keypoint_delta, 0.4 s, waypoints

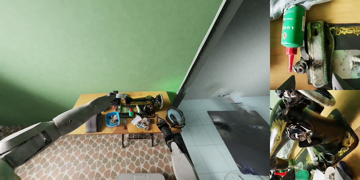R 194 645 321, -18 33 93, 55 81 -18, 45. L -173 678 497, 1 90 43, 100 -1 -1, 43. Base. Camera 788, 0 70 71, 100 0 0

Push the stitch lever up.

R479533530497479501493493504 L515511529497504498488503489 B500500499
